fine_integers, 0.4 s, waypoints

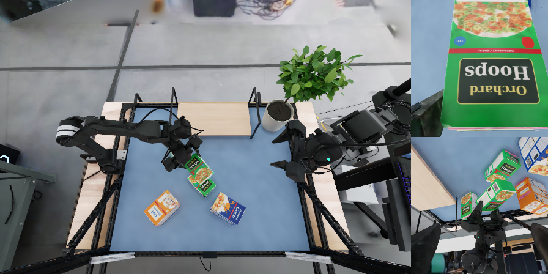R -46 -213 342, 12 61 -78, -96 26 5, 80. L -13 70 138, -34 -55 -76, -61 74 -27, 71. Camera -252 15 920, 41 0 -91, 0 -100 0
-4604,-21263,34191,-15474,20615,5985,7951,-1342,7010,13827,7423,-24371,6228,7068

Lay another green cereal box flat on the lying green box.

-4605,-21274,34192,-15463,20618,6004,7979,-5068,5848,9020,8848,-22394,3986,6634
